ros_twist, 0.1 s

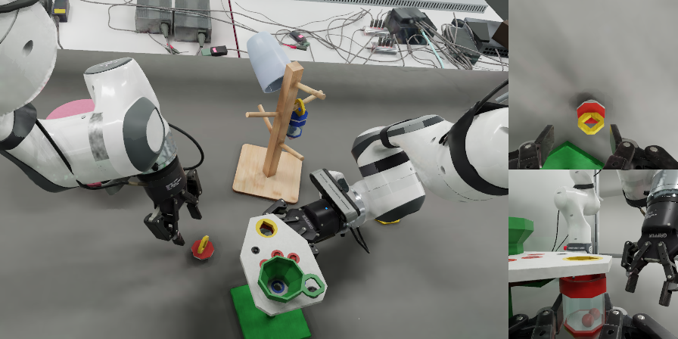R 264 40 113, -36 93 3, 93 36 0, 40. L 321 169 86, -20 -33 -92, 86 -50 -1, 62. Camera -116 197 787, 63 -19 -75, -13 -98 14

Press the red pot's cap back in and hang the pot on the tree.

right_twist: {linear: {x: 0.000, y: 0.000, z: 0.000}, angular: {x: 0.00, y: 0.00, z: 0.00}}
right_gripper: {position: 0.001}
left_twist: {linear: {x: -0.004, y: -0.012, z: -0.027}, angular: {x: 0.00, y: 0.00, z: 0.00}}
left_gripper: {position: 0.062}
